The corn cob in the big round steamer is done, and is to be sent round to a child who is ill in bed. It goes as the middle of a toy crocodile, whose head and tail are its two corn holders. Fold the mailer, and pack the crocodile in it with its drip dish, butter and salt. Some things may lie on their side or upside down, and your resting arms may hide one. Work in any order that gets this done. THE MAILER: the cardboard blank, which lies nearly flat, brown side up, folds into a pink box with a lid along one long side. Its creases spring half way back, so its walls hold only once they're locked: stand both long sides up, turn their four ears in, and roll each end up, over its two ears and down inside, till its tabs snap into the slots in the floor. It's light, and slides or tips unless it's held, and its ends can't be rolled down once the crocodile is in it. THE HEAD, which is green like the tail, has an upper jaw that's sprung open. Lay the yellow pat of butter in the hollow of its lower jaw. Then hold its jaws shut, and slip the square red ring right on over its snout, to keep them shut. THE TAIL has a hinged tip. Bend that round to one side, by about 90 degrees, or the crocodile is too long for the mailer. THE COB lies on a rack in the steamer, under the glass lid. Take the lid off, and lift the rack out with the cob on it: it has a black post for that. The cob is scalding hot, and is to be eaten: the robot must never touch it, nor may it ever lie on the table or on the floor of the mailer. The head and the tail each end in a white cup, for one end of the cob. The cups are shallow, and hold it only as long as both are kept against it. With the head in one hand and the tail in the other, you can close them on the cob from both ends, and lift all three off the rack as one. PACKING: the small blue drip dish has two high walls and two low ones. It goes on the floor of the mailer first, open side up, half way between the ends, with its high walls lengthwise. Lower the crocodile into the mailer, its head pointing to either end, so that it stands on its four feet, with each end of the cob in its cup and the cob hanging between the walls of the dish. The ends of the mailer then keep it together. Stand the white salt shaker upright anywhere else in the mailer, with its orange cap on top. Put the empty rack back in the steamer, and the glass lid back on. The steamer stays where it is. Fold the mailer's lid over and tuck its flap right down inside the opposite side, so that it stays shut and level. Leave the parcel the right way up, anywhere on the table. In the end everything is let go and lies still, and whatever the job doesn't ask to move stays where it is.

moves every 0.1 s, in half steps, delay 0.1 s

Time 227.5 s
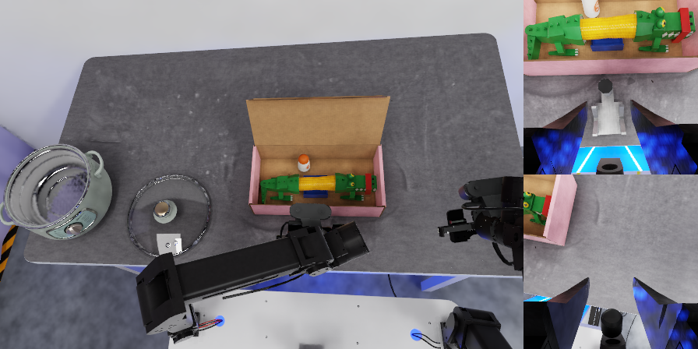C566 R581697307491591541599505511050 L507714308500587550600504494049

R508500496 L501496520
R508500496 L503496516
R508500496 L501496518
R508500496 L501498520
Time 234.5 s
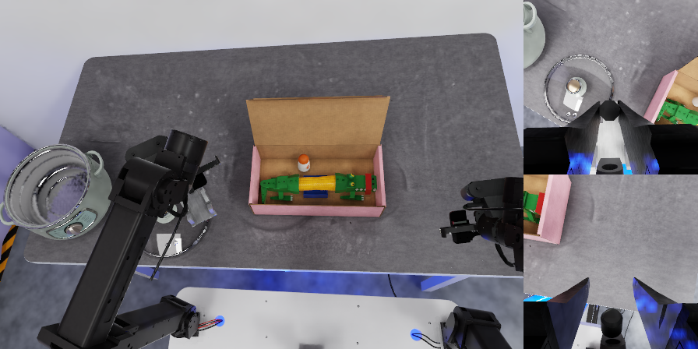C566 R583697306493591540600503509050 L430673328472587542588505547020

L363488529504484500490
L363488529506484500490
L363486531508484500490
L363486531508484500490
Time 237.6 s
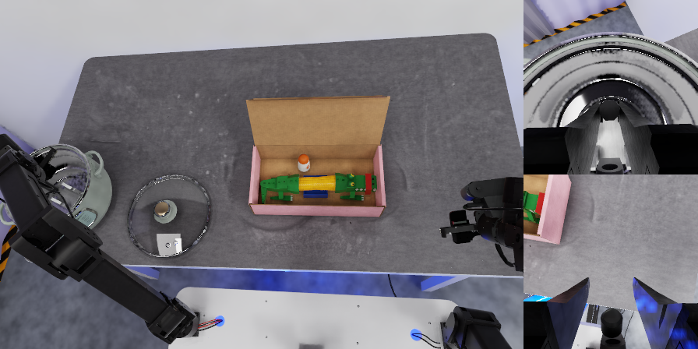C566 R583697306493591540600503509050 L324711346453586520545504589020

hold
L502502500498500500520
L502502500500500500520
L500500498500500500515
L496492502
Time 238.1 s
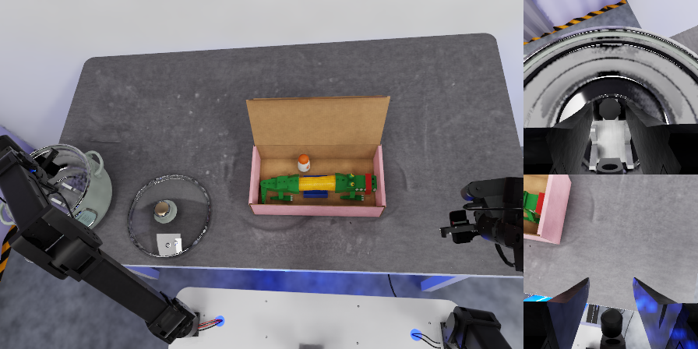C566 R583697306493591540600503509050 L324713346455587519545504589037

L496490502
L496490502
L496490504
L496490504
L496488502
L496454502
L496420504
L526406495500506504500
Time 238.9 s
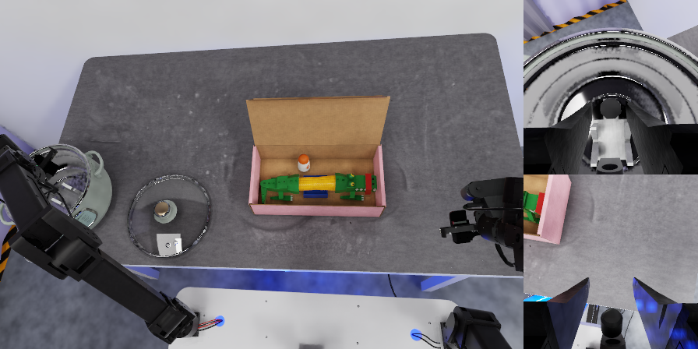C566 R583697306493591540600503509050 L324709346455587520545503589038

L561418481498512500500
L603450471496520498500
L624474468498526500500
L632488467500530500500
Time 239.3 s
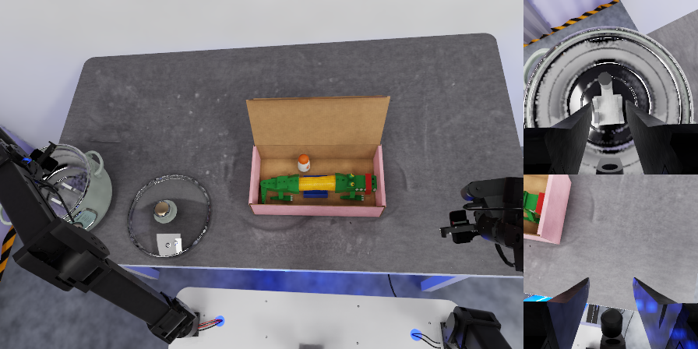C566 R583697306493591540600503509050 L341698340459588522554504584038

L629486471502532502500
L627488471502534502500
L629494469502534502500
L626510467502538502500
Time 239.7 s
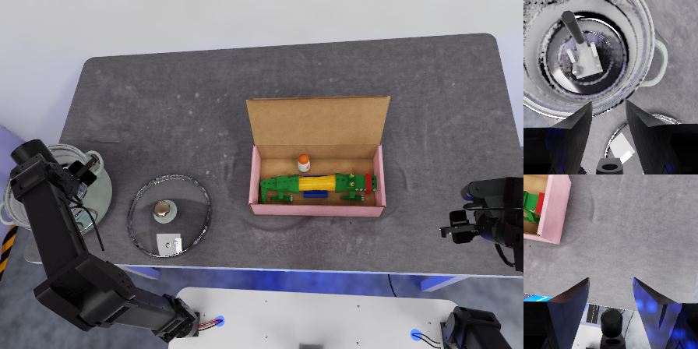C566 R583697306493591540600503509050 L368698333466589530571503571038

L625520470502540502500
L617532472502542502500
L611538474502542502500
L593542481504538504500
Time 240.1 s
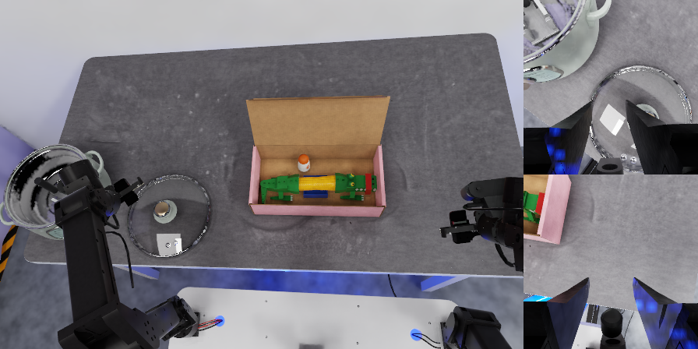C566 R583697306493591540600503509050 L390705326475590535585503552038

L577544486504536504500
L560536491506530502500
L552528493506526502500
L528508503506516504500
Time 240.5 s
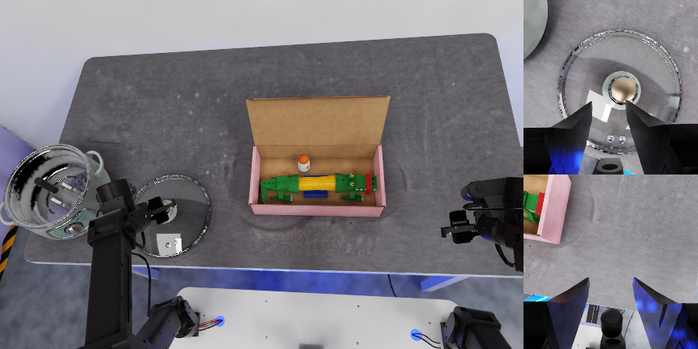C566 R583697306493591540600503509050 L405715321484591539594503533038

L508494508506508504500
L498488508506502504500
L498488506
L498488506
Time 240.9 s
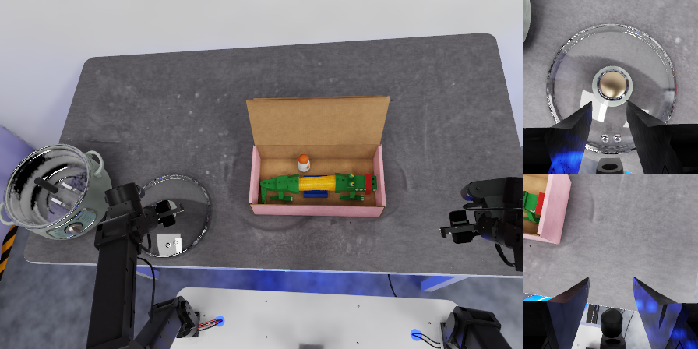C566 R583697306493591540600503509050 L408717321486590541596503528038

L498488506
L498488506
L498488506
L498488506
L498488506
L498490504
L498492504
L498496504
L498496502
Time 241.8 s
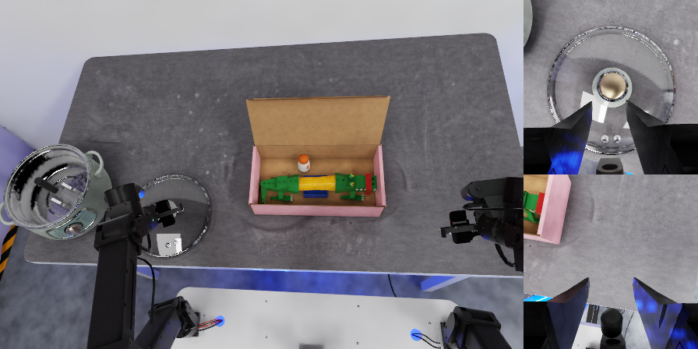C566 R583697306493591540600503509050 L408716321485590542596503528038

L498496502
L500496502
L500496502
L498496502
L498496502
L498496502
L498496500
L498496500
L498502506500500500539
L501508510500500500539
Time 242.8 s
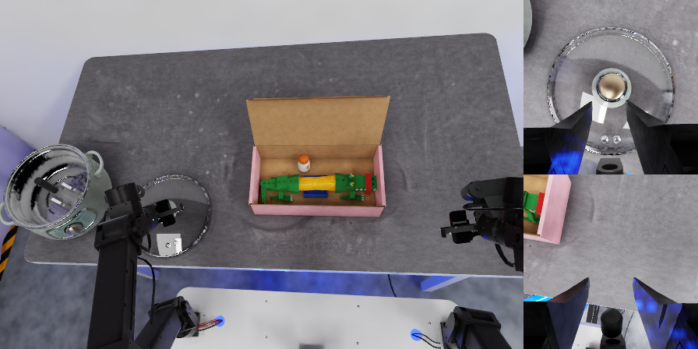C566 R583697306493591540600503509050 L408716322485590542596503528045

L501510514502500502525
L501510516502498502507
L501514514
L501514512
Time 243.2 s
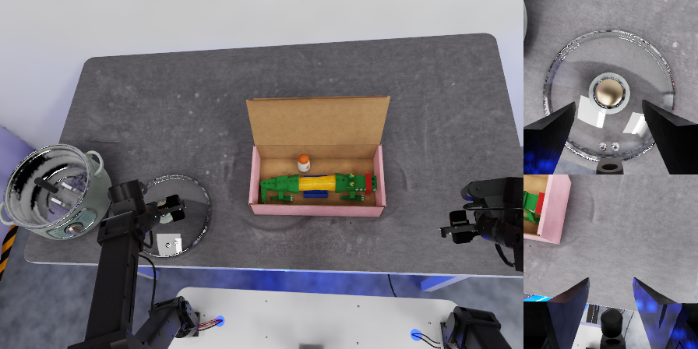C566 R583697306493591540600503509050 L409718324485589542596503527077

L499520512
L497522514
L497518510
L497514510
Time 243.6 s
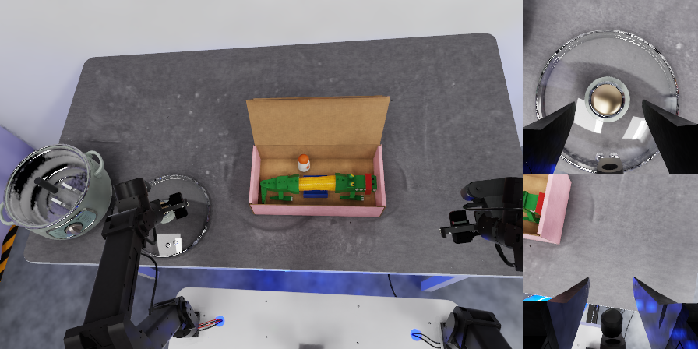C566 R583697306493591540600503509050 L409722327485589542596503527077

L496514508
L498516506
L498514506
L496514506
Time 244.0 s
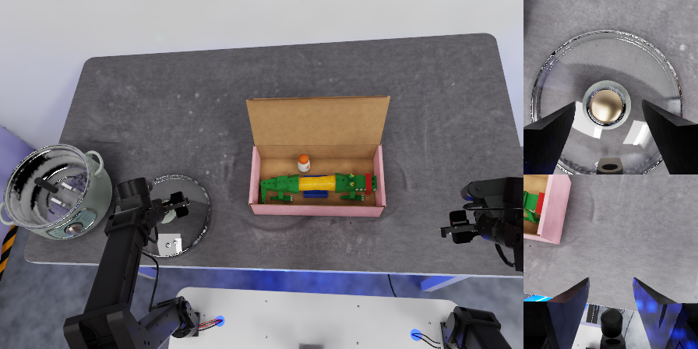C566 R583697306493591540600503509050 L408724328485589542596503527077

L496514506
L496510504
L498504500
hold
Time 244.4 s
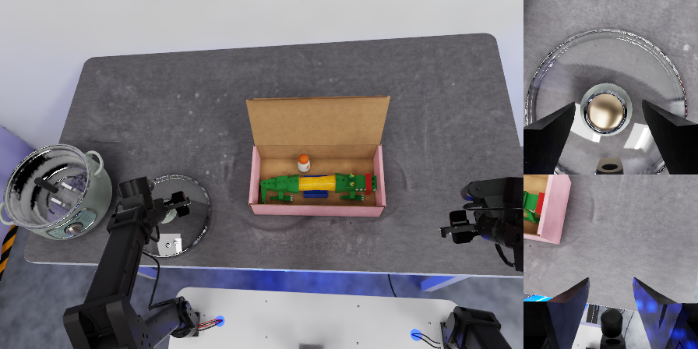C566 R583697306493591540600503509050 L408726329485589542596503527077

hold
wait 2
L498502498500500500460
L498500500500500500460
L498500500500500500460
